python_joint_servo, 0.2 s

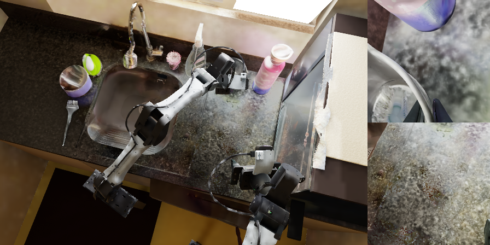R joints 2 76 75 -51 -30 -23, 332 -133 255, 51 52 -69, 62 -77 -12, 97. L joints -11 152 140 -37 14 51, 641 70 70, 58 -35 -74, -79 -48 -39, 9. Camera 79 -62 1118, 27 19 -94, 56 -83 0
right.servo_j([0.042, 1.321, 1.303, -0.894, -0.517, -0.402])
right.gripper.move(0.097)
left.servo_j([-0.183, 2.645, 2.435, -0.651, 0.240, 0.888])
left.gripper.move(0.009)

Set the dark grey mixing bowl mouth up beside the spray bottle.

right.servo_j([0.011, 1.309, 1.267, -0.898, -0.469, -0.490])
right.gripper.move(0.098)
left.servo_j([-0.183, 2.673, 2.434, -0.661, 0.239, 0.900])
left.gripper.move(0.000)
